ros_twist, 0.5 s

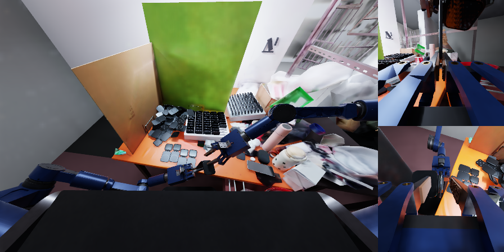R 246 -91 217, -13 67 -73, 98 20 0, 37. L 241 -63 122, 19 -96 22, -98 -19 0, 3. Base. Camera 21 -1 682, 68 1 -73, 1 -100 0

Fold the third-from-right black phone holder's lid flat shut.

right_twist: {linear: {x: -0.008, y: 0.006, z: -0.014}, angular: {x: 0.00, y: 0.00, z: 0.01}}
right_gripper: {position: 0.038}
left_twist: {linear: {x: 0.000, y: 0.000, z: 0.000}, angular: {x: 0.00, y: 0.00, z: 0.00}}
left_gripper: {position: 0.000}
cmd_vel: {linear: {x: 0.000, y: 0.000}, angular: {z: 0.000}}
